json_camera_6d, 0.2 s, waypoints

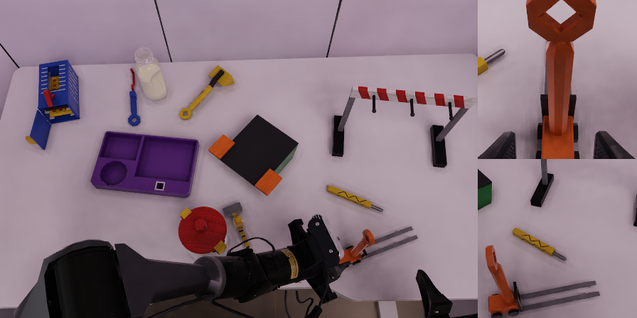R 306 159 571, -12 -55 83, 99 -13 5, 100. L 179 171 753, 78 -1 63, 35 84 -42, 40. Camera 850, -3 -44 -90
{"right": {"position": [0.306, 0.159, 0.571], "rotation": [-0.075, -0.824, -0.562, 0.990, -0.126, 0.054], "gripper": 0.100}, "left": {"position": [0.179, 0.171, 0.753], "rotation": [0.522, -0.541, -0.659, 0.348, 0.841, -0.415], "gripper": 0.040}}

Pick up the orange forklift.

{"right": {"position": [0.306, 0.159, 0.571], "rotation": [-0.075, -0.824, -0.561, 0.991, -0.126, 0.054], "gripper": 0.100}, "left": {"position": [0.198, 0.171, 0.766], "rotation": [0.521, -0.542, -0.660, 0.347, 0.841, -0.416], "gripper": 0.040}}
